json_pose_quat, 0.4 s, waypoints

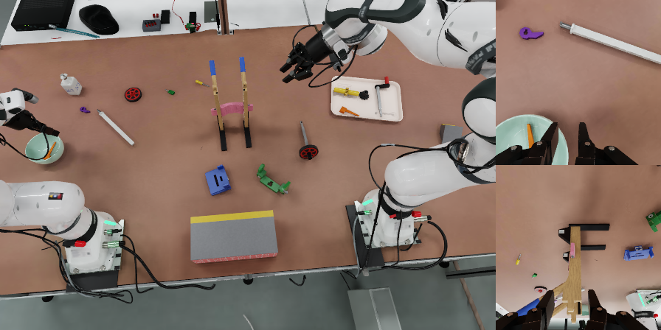R 415 -192 293, -4 68 -73, -100 -5 0, 42. L 358 679 138, 17 -23 -96, -49 -86 12, 26. Camera -264 -18 1050, 42 -2 -91, -8 -100 -1
{"right": {"position": [0.415, -0.192, 0.293], "rotation": [0.250, -0.676, 0.641, 0.265], "gripper": 0.042}, "left": {"position": [0.358, 0.679, 0.138], "rotation": [0.091, 0.959, -0.245, 0.112], "gripper": 0.026}}

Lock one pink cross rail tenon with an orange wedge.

{"right": {"position": [0.416, -0.191, 0.291], "rotation": [0.248, -0.676, 0.640, 0.267], "gripper": 0.043}, "left": {"position": [0.350, 0.764, 0.081], "rotation": [0.036, 0.986, -0.162, 0.008]}}
